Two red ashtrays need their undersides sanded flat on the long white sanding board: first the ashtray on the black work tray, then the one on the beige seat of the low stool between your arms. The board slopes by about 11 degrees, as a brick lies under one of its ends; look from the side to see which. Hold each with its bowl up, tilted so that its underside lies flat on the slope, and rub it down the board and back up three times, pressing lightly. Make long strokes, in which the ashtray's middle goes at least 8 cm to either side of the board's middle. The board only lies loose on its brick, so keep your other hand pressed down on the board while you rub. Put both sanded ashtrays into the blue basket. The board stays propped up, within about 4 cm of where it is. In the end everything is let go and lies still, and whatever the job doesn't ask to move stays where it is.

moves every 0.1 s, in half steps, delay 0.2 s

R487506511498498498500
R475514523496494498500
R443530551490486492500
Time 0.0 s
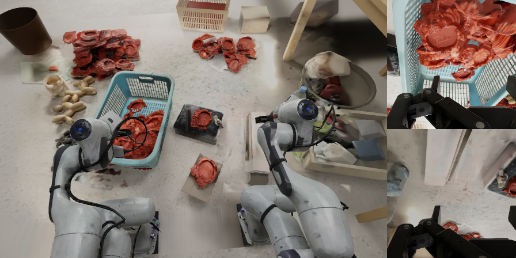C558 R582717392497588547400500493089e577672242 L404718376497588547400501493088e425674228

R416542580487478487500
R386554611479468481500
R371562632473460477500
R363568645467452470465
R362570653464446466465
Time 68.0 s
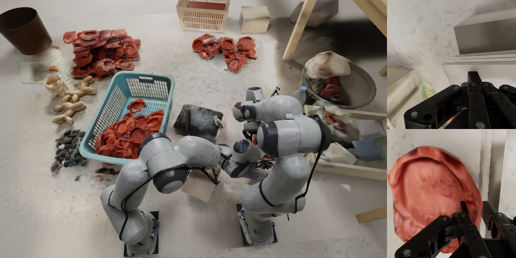C558 R583787398514589456402520508024e574652333 L589783359551586506419546535000e468668320

R513528563494500500490 L494524492
R513528561492500500490 L494524492
R513526559492500500490 L494524492
R515526559492500502490 L494524492
R515526559492500502490 L494524492
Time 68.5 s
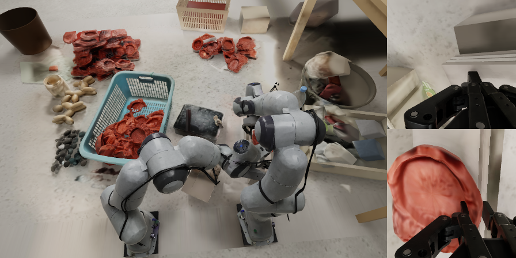C558 R584789408514589458402520509024e574656341 L589783359551586506419546535000e468668320

R515526559492500502490 L494524492
R513526557490498502490 L494524492
R513526557490498502490 L494524492
R511528559492498502490 L494524492
R513528559492498502490 L494524492
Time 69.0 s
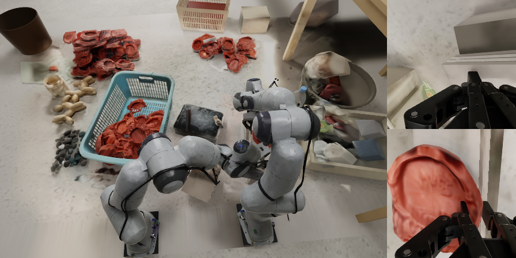C558 R586791418514589457403520510024e575660349 L589783359551586506419546535000e468668320

R513528559492498502490 L494524492
R513526557492498502490 L494524492
R513526557492498504490 L494524492
R513528557492498504490 L494524492
R511528557492498504490 L494524492
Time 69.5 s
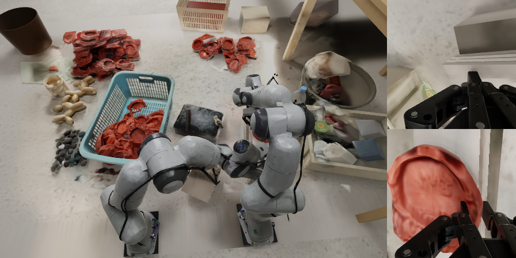C558 R587793428515589458403521510024e575666356 L589783359551586506419546535000e468668320

R509530559492500504490 L494524492
R507530558492500504490 L494524492
R505530558492500504490 L494524492
R506528550492500504490 L494524492
R504528542492498504490 L494524492
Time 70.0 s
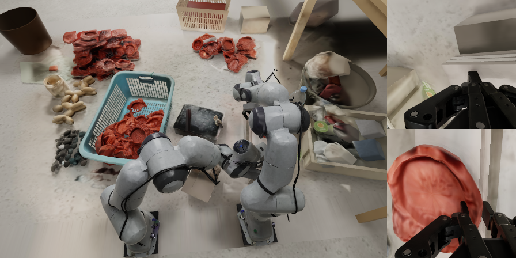C558 R589794437515589458403521510024e575672362 L589783359551586506419546535000e468668320

R501524522492498504490 L494524492
R500520504492498504490 L494524492
R497516486492500504490 L494524492
R495512472492500504490 L494524492
R492508458492500504490 L494524492
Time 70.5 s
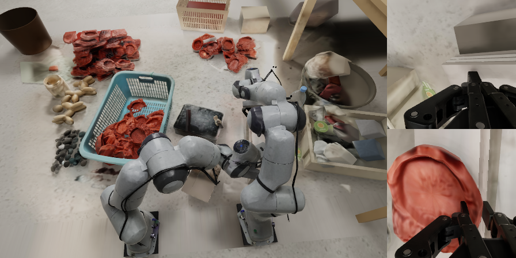C558 R589796443516589457403521509024e575677367 L589783359551586506419546535000e468668320

R489504443492500504490 L494524492
R487502433494500504490 L494524492
R485500429494500504490 L494524492
R483500429 L494524492
R481500431 L494524492
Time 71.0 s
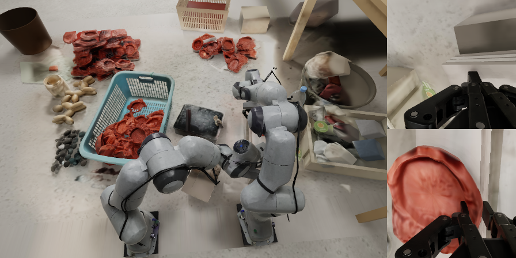C558 R589795437515588455403521509024e575674364 L589783359551586506419546535000e468668320

R481502431 L494524492
R481502433 L494524492
R483502433 L494524492
R483500433 L494524492
R483502433 L494524492
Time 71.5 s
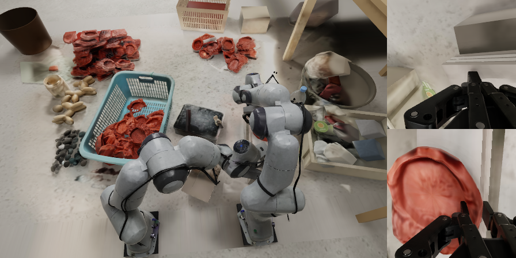C558 R588793427515588454402521508024e575667357 L589783359551586506419546535000e468668320

R483500435 L494524492
R481500435 L494524492
R481500435 L494524492
R483500435 L494524492
R483500435 L494524492
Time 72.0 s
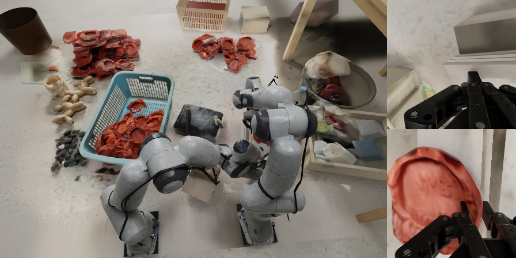C558 R586791418515588454402521507024e574662351 L589783359551586506419546535000e468668320

R483502437 L494524492
R483502437 L494524492
R483502437 L494524492
R483500437 L494524492
R481500435 L494524492
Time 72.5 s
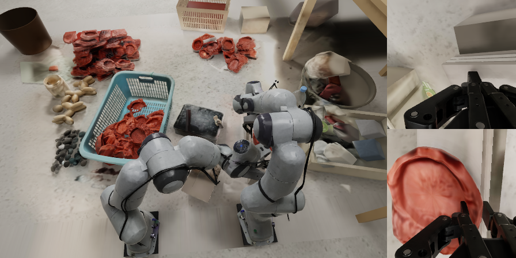C558 R585789408515588454402520508024e574657344 L589783359551586506419546535000e468668320

R481500435 L494524492
R481500437 L494524492
R483500437 L494524492
R483500437 L494524492
R483500437 L494524492
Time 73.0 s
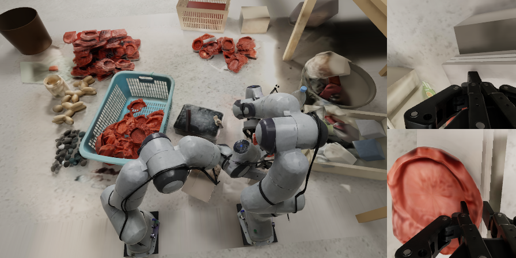C558 R583787399515587454402520507024e574653336 L589783359551586506419546535000e468668320

R485502443 L494524492
R484504449 L494524492
R488506465 L494524492
R487506477 L494524492
R490498494 L494524492
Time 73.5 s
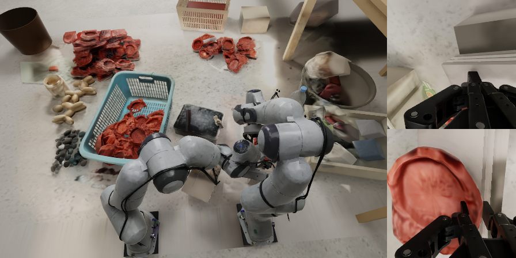C558 R582785390515588454402520507024e574650329 L589783359551586506419546535000e468668320

R492490504 L494524492
R492490506 L494524492
R492490506 L494524492
R492492506 L494524492
R492494504 L494524492
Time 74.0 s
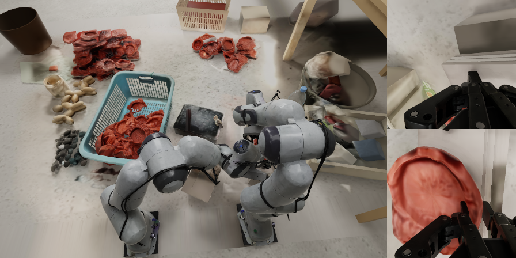C558 R582785389515588455402520507024e574649326 L589783359551586506419546535000e468668320

R492496502 L494524492
R492498500 L494524492
R492498500 L494524492
R494500500 L494524492
R496502500 L494524492
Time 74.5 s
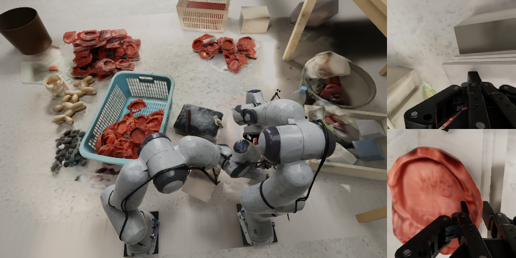C558 R582784389515588455403521508024e574649326 L589783359551586506419546535000e468668320

L494524492
L494524492
L494524492
L494524492
L494524492
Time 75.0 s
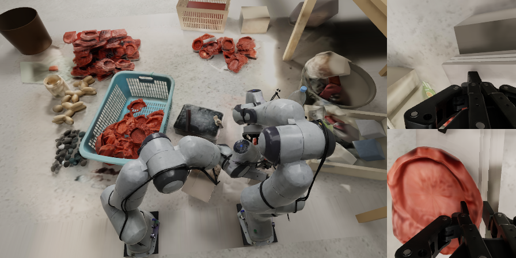C558 R581784389514588454402520509024e574649326 L589783359551586506419546535000e468668320

L494524492
L494524492
L494524492
L494524492
L494524492
L494524492
L494524492
L494524492
L494524492
L494524492
L494524492
R500508496 L494524492
R498514490 L494524492
R498518490 L494524492
R498520490 L494524492
R500518498 L494524492
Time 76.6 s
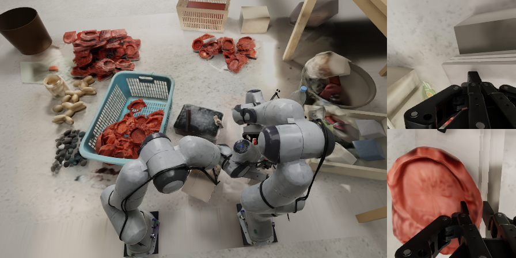C558 R581784389514587453402520509024e574650327 L589783359551586506419546535000e468668320

R500516504 L494524492
R503518514 L494524492
R505520524 L494524492
R508524538 L494524492
R512528549 L494524492
R513528555 L494524492
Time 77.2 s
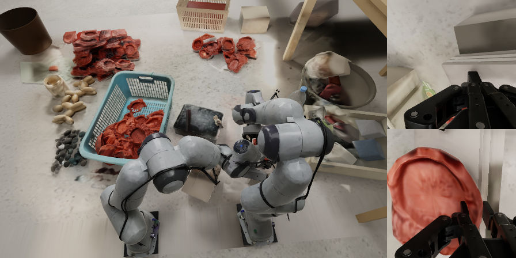C558 R581785390514587453402520509024e574650329 L589783359551586506419546535000e468668320

R515530557 L494524492
R515530557 L494524492
R515528555 L494524492
R515528553 L494524492
R516528551 L494524492
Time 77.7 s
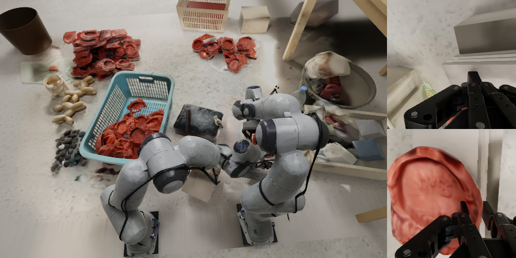C558 R582787399514588454403520510024e574653336 L589783359551586506419546535000e468668320

R516528551 L494524492
R516528551 L494524492
R516528551 L494524492
R516528551 L494524492
R516528551 L494524492
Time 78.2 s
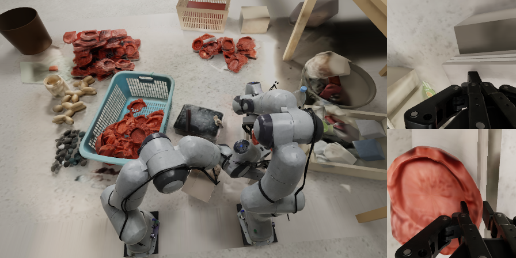C558 R584789409514588455403520510024e574657344 L589783359551586506419546535000e468668320

R516528551 L494524492
R516528551 L494524492
R516526549 L494524492
R516526549 L494524492
R516526551 L494524492
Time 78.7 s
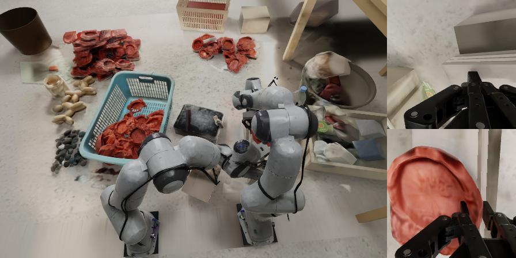C558 R585792419514588455403521510024e574662351 L589783359551586506419546535000e468668320

R514526551 L494524492
R514528551 L494524492
R514528551 L494524492
R514528551 L494524492
R513528553 L494524492
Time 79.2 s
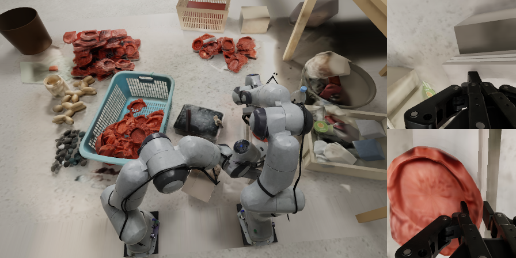C558 R587793428514588455403521510024e575668358 L589783359551586506419546535000e468668320

R513528553 L494524492
R511526553 L494524492
R511526553 L494524492
R510524547 L494524492
R510522541 L494524492
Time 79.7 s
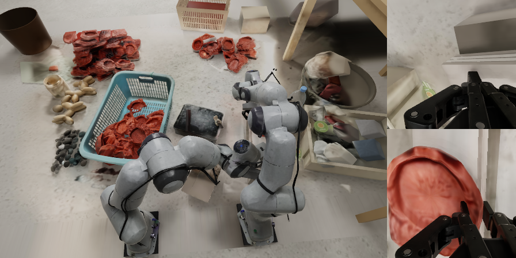C558 R588795438514588455403521510023e575674364 L589783359551586506419546535000e468668320

R507518520 L494524492
R506514504 L494524492
R503510484 L494524492
R501508472 L494524492
R498506456 L494524492
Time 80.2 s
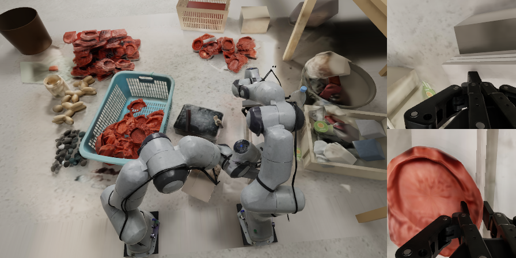C558 R588797443514588454403521510023e575679368 L589783359551586506419546535000e468668320

R497502440 L494524492
R494500428 L494524492
R492498420 L494524492
R490498417 L494524492
R490498415 L494524492
R490498415 L494524492
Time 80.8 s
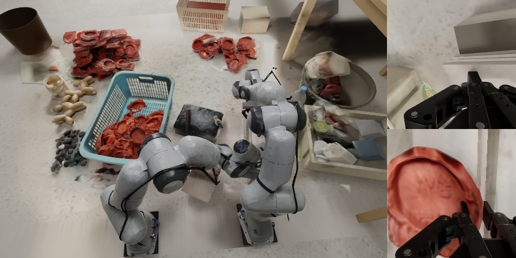C558 R588796438514587453403520509023e575676366 L589783359551586506419546535000e468668320

R490498415 L494524492
R490498417 L494524492
R500500500 L494524492
R500500500500500500490 L494524492
R500500506 L494524492
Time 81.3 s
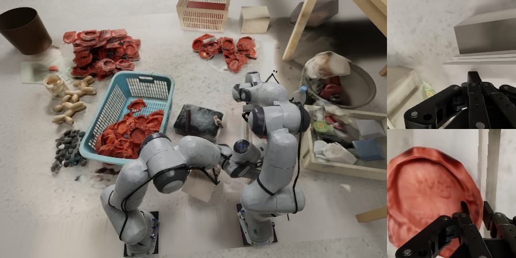C558 R587794431514587453402520509023e575671362 L589783359551586506419546535000e468668320

R500502506 L494524492
L494524492
L494524492
L494524492
L494524492
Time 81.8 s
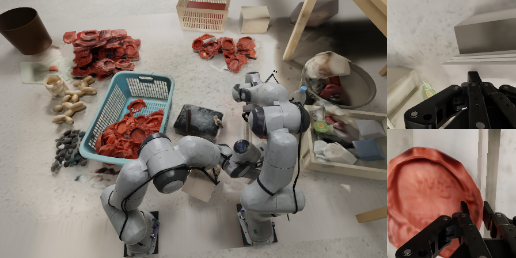C558 R587794432514587453402520509023e575671361 L589783359551586506419546535000e468668320

L494524492
L494524492
R500484494 L494524492
R500468490 L494524492
R496458450500502504490 L494524492
R492452412502504508490 L494524492
R488452371503506514490 L494524492
R490452343505506516490 L494524492
R490456333509506518490 L494524492
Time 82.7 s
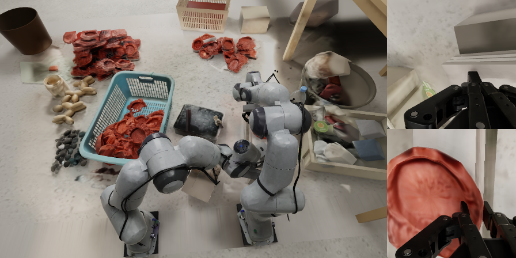C558 R586791428511587452402518511023e575668358 L589783359551586506419546535000e468668320

R488458329511504519490 L494524492
R488464339511502515490 L494524492
R487470349510502508490 L494524492
R490486385510500504490 L494524492
R492502418510498502490 L494524492
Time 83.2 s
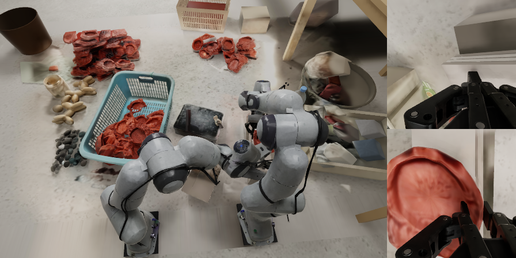C558 R584785402500587451402509515023e576655339 L589783359551586506419546535000e468668320

R496514452510498502490 L494524492
R497520470508498502490 L494524492
R499520482506498502490 L494524492
R501518486506498502490 L494524492
R500514490506498502490 L494524492
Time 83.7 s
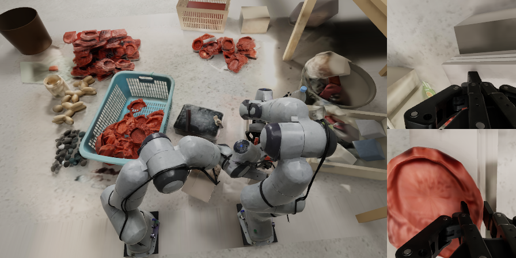C558 R582785390499588453402508516023e576650329 L589783359551586506419546535000e468668320

R500512492506498502490 L494524492
R500510492506498502490 L494524492
R500510492 L494524492
R500510492 L494524492
R500510490 L494524492
R500508490 L494524492
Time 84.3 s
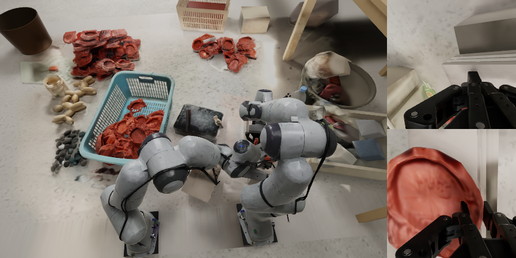C558 R582786390499588453402508516023e576650328 L589783359551586506419546535000e468668320

R500508490 L494524492
R500508490 L494524492
R500508490 L494524492
R500508490 L494524492
R500508490 L494524492
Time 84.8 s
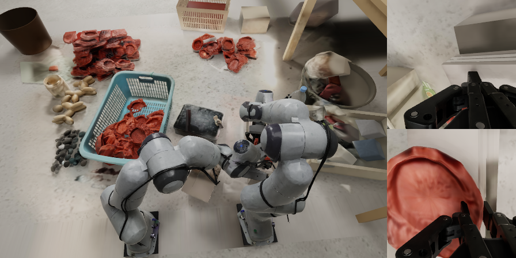C558 R582786390499589455401506515023e576650327 L589783359551586506419546535000e468668320

R500508490 L494524492
R500508490 L494524492
R502496492500500504490 L494524492
R502486494500502506490 L494524492
R502486494500502506490 L494524492
R502486494 L494524492
R500486494 L494524492
R500488494 L494524492
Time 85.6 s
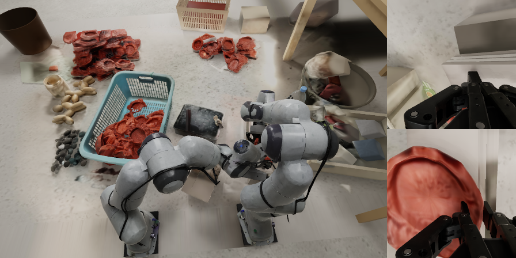C558 R582786390496590456401504516023e576650327 L589783359551586506419546535000e468668320

R500488496 L494524492
R500488496 L494524492
R500488498 L494524492
R500488498 L494524492
R500490500 L494524492
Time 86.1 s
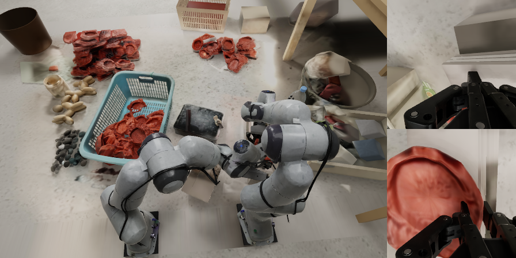C558 R582786389496590456401503516023e576649326 L589783359551586506419546535000e468668320

R500494502 L494524492
L494524492
L494524492
L494524492
L494524492
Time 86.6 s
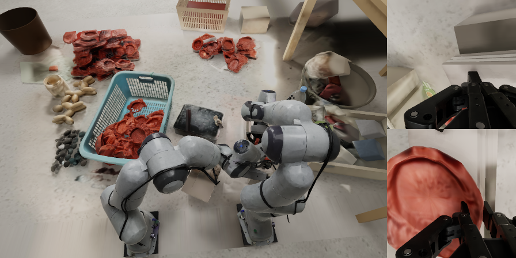C558 R582784389496590456401503516023e576649325 L589783359551586506419546535000e468668320

L494524492
L494524492
L494524492
L494524492
L494524492
L494524492
R500508498 L494524492
R498514494 L494524492
R498518494 L494524492
R498522492 L494524492
R498520500 L494524492
R500520506 L494524492
R503520518 L494524492
R505520530 L494524492
R508524544 L494524492
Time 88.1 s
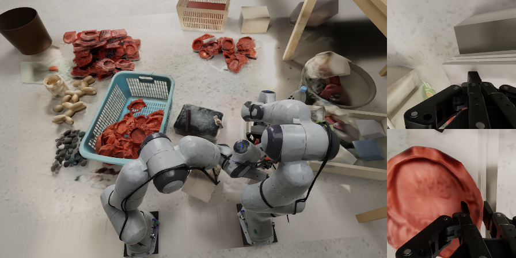C558 R582785388496589455401503516023e576649327 L589783359551586506419546535000e468668320

R511526553 L494524492
R511528559 L494524492
R513528563 L494524492
R511528563 L494524492
R511526561 L494524492
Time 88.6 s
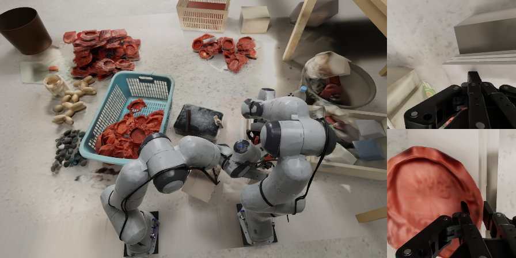C558 R584787395496589455401503516023e577651332 L589783359551586506419546535000e468668320

R509526559 L494524492
R509526557 L494524492
R507526554 L494524492
R507526554 L494524492
R507526554 L494524492
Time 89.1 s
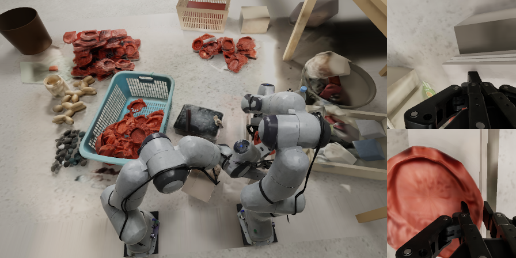C558 R585789405496590456401503516023e577655340 L589783359551586506419546535000e468668320

R509526555 L494524492
R509526555 L494524492
R509526555 L494524492
R509524555 L494524492
R507524556 L494524492
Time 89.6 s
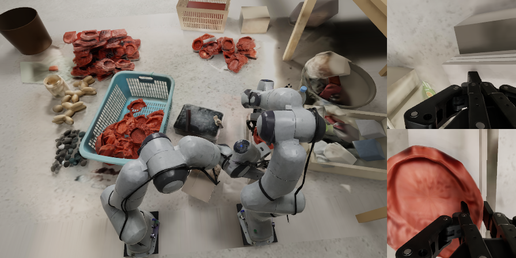C558 R587791415496590456401503516023e578660347 L589783359551586506419546535000e468668320

R507524556 L494524492
R507526556 L494524492
R507524556 L494524492
R509524555 L494524492
R509524555 L494524492
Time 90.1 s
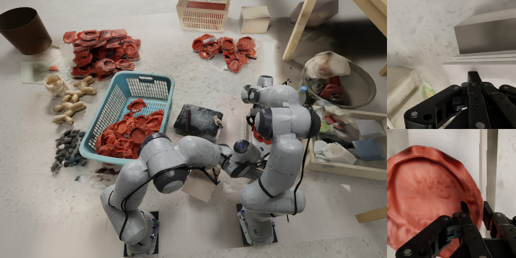C558 R588793424496590456401503516023e579665355 L589783359551586506419546535000e468668320

R509524557 L494524492
R507526556 L494524492
R505526556 L494524492
R503524558 L494524492
R503524558 L494524492
